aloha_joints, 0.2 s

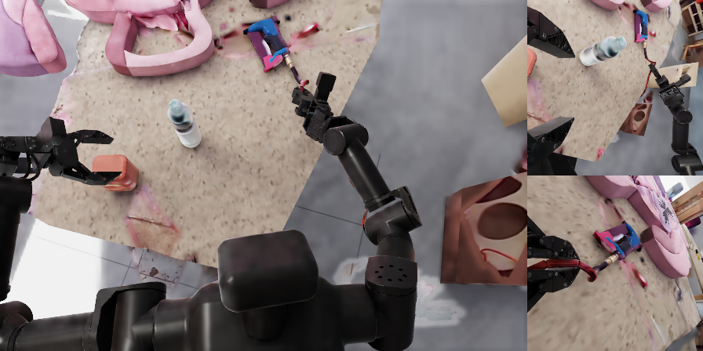R joints -41 -23 34 -73 -73 29 -33, 696 -171 92, 78 10 -62, -12 -94 -31, 12. L joints 7 78 24 -107 36 29 -81, 410 352 312, 18 -68 -70, -97 -26 0, 92. Camera 46 -6 1209, 30 -2 -95, -7 -100 -1
[0.123, 1.354, 0.419, -1.862, 0.627, 0.499, -1.405, 0.90, -0.712, -0.409, 0.594, -1.282, -1.270, 0.505, -0.579, 0.12]

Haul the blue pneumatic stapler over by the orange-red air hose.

[0.123, 1.354, 0.419, -1.862, 0.627, 0.499, -1.405, 0.90, -0.586, -0.404, 0.667, -1.519, -1.427, 0.404, -0.795, 0.06]
